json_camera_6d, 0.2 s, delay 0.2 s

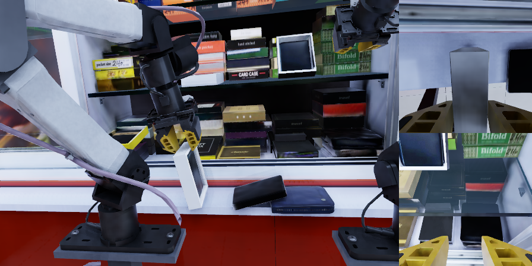R 314 -177 576, 18 29 94, 98 -4 -17, 27. L -32 28 593, 28 88 39, 95 -21 -22, 27. Camera 257, -8 -97 -21
{"right": {"position": [0.314, -0.177, 0.576], "rotation": [0.017, -0.955, 0.295, 0.984, -0.036, -0.175], "gripper": 0.027}, "left": {"position": [-0.032, 0.028, 0.593], "rotation": [0.111, -0.430, 0.896, 0.953, -0.210, -0.218], "gripper": 0.027}}

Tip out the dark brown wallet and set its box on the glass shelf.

{"right": {"position": [0.314, -0.177, 0.576], "rotation": [0.017, -0.955, 0.296, 0.984, -0.037, -0.176], "gripper": 0.028}, "left": {"position": [-0.033, 0.028, 0.594], "rotation": [0.108, -0.433, 0.895, 0.955, -0.204, -0.214], "gripper": 0.026}}
